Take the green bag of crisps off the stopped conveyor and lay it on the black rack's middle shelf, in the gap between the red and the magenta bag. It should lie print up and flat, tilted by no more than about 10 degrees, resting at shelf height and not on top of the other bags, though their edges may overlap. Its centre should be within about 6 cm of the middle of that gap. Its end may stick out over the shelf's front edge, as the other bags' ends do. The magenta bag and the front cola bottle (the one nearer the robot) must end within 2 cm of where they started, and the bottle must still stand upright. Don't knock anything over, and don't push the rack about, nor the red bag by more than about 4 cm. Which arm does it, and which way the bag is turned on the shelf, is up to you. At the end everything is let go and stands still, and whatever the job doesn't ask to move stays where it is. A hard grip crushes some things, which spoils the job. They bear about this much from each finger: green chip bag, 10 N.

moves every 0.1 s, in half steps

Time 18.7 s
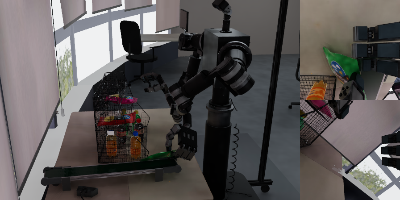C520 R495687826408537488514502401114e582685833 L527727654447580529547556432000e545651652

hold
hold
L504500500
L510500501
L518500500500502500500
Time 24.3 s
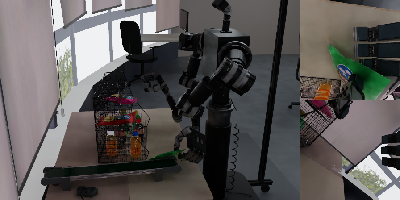C520 R495687826408537488514502401114e582685833 L539732661436570532543567439000e561664651

L527476490516502505500
L525474490518504506500
L521470492523504508500
L515468487525504510500
L515466489531506511500
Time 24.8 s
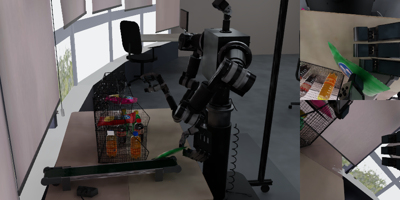C520 R495687826408537488514502401114e582685833 L545724658432556548535582454000e558669636

L513464485535506513500e473504439
L510464483535508513500e469496445
L509462485537510511500
L501458484537508513500
L495456486537508513500
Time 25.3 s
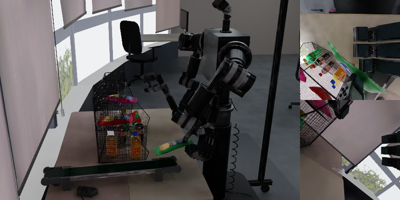C520 R495687826408537488514502401114e582685833 L547713654431527567522596483000e552669621

L481456486535506513500e454472456
L469458485531506513500e443460461
L469464489525506508500
L471468489521504508500
L478478494513502507500
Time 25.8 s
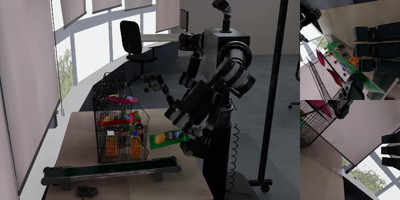C520 R495687826408537488514502401114e582685833 L540704651433503574512599506000e542663611

L486488497508500505500e472474501
L494494499e477478510
hold
hold
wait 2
L498494504
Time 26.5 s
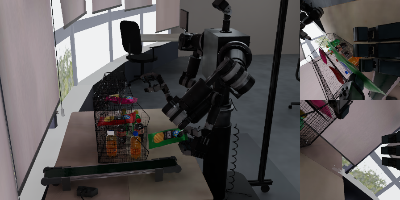C520 R495687826408537488514502401114e582685833 L539703651433500574511599509000e538659612

L493488509
L484474523500504498500
L477462532e462456537
L467448549502504500500e453442552
L462438565502508500500
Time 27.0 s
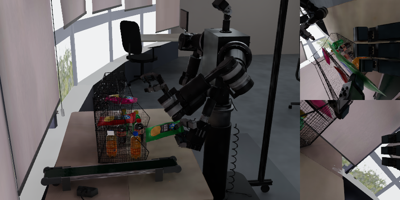C520 R495687826408537488514502401114e582685833 L533693660435501576512599509000e531650620

L457434578502506498500
L454432590502506498500
L457442598e474426568
L460452607e485430575
L469460614
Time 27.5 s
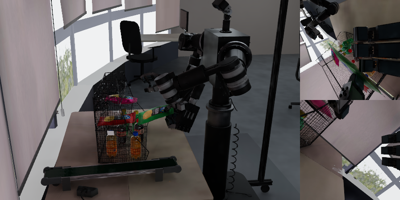C520 R495687826408537488514502401114e582685833 L522679686438501579513599509000e526635637

L473466618
L475476616
L473480618
L456490602e527488555
L442498589e526498543
